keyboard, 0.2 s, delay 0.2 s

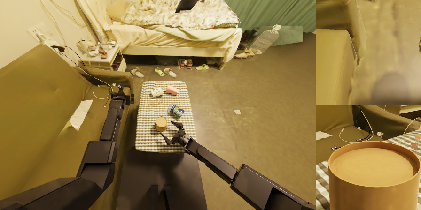R 58 550 155, -76 6 65, 65 -1 76, 98. L -238 516 390, -8 53 84, 99 14 0, 99. Base. Camera 617, 0 86 51, 100 0 0

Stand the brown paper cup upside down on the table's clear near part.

R> d6 r14 s8 i1
